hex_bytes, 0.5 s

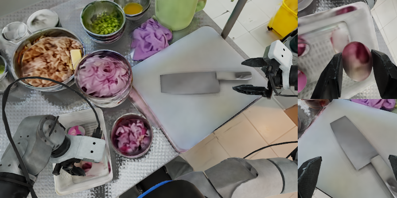R 248 450 246, -73 59 34, 47 8 88, 82. L -166 511 16, 23 91 -34, -5 -34 -94, 32. Camera 618, 0 93 37, 100 0 0

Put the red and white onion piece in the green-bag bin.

8008008008008008000007F27F382A7FF800802B2E
